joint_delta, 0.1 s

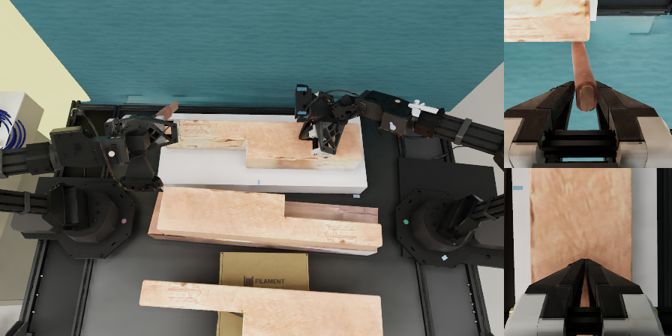R joints -29 -3 24 21 45 -46, 194 -87 154, 3 50 -87, 100 -2 3, 0. L joints 16 -30 44 44 70 93, 193 270 216, 66 2 -75, -1 100 1, 18. Camera -182 29 915, 35 1 -94, 2 -100 0

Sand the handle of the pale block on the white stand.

R503518503495505502500 L528536446449499541482
